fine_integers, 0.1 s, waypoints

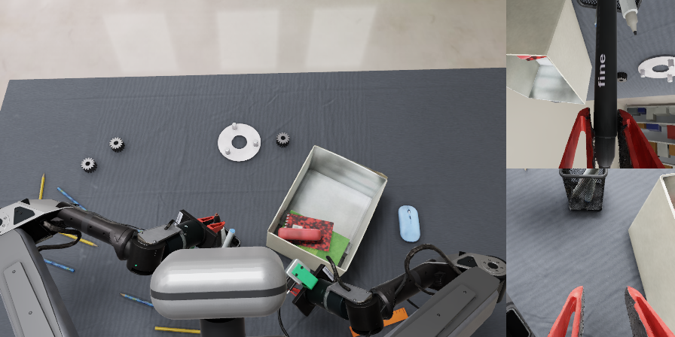R 207 -151 177, 43 48 -76, 75 -66 1, 30. L 345 31 244, 47 -52 -72, 65 75 -12, 15. Camera 27 -46 1208, 43 -2 -90, -5 -100 0
20720,-15075,17750,-24725,-11239,-9113,3008,34536,3057,24421,7926,22920,-4779,1540

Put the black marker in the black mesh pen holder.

20733,-15037,17718,-24666,-11245,-9067,3028,34362,3340,22557,7879,23088,-4732,0
